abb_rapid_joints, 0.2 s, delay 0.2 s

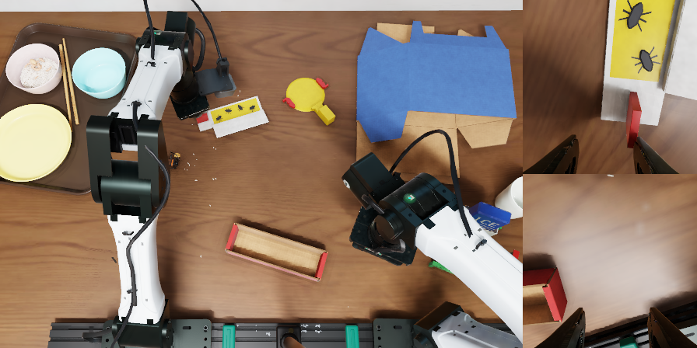R joints 35 74 53 -71 0 58, 159 -146 122, -3 -2 -100, -41 -91 4, 36. L joints -5 135 111 -62 3 63, 473 204 45, 7 -5 -100, -93 -37 -5, 32. Camera 18 52 908, 33 1 -94, 0 -100 -1
T_ROB_R: MoveAbsJ [35.4,74.2,52.9,-70.8,0.3,58.1], vmax, fine, tool0;
T_ROB_R: g_MoveTo 36.2;
T_ROB_L: MoveAbsJ [-5.4,134.9,111.0,-61.7,3.5,63.4], vmax, fine, tool0;
T_ROB_L: g_MoveTo 32.4;

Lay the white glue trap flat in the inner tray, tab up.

T_ROB_R: MoveAbsJ [3.6,71.8,58.8,-78.4,0.4,23.0], vmax, fine, tool0;
T_ROB_R: g_MoveTo 36.3;
T_ROB_L: MoveAbsJ [-5.8,135.7,108.5,-60.6,7.8,65.3], vmax, fine, tool0;
T_ROB_L: g_MoveTo 31.9;
